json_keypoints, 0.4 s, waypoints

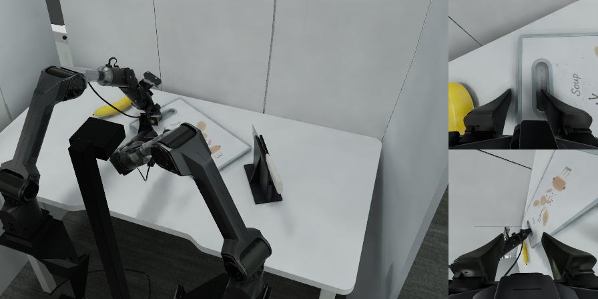R 338 81 140, 94 7 -32, -31 -18 -93, 70. L 543 215 15, 42 -18 -89, -45 -89 -3, 56. Camera -589 -472 1029, 69 26 -67, 35 -94 0
{"right": {"points": [224.9, 72.4, 178.8, 352.0, 88.8, 182.0, 324.3, 72.3, 97.8]}, "left": {"points": [493.4, 236.3, 122.4, 526.3, 180.9, 14.4, 560.3, 248.6, 16.5]}}

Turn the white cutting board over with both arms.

{"left": {"points": [492.9, 236.2, 109.9, 525.6, 181.0, 1.7, 559.7, 248.3, 4.0]}}
